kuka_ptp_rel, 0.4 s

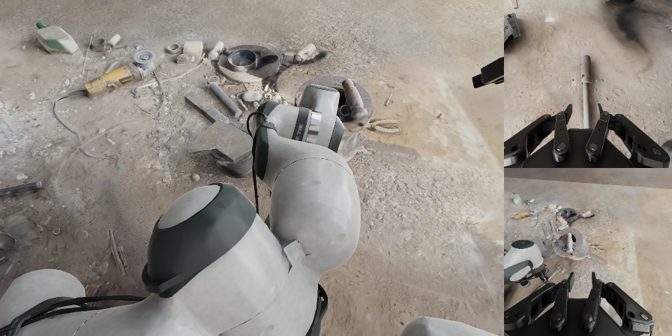R joints -19 -36 -3 -139 25 127 -48, 461 -414 467, 53 18 -83, 27 -96 -4, 42. L joints -89 57 59 -98 -51 95 -166, 389 -77 75, -40 16 -90, 43 90 -3, 58. Camera -16 -3 845, 59 3 -81, 3 -100 -2

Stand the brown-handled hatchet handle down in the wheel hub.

R: GRIP(42.3)
L: PTP_REL {A1 -2.05, A2 6.19, A3 4.85, A4 1.43, A5 -5.68, A6 -5.70, A7 0.17}
L: GRIP(57.9)
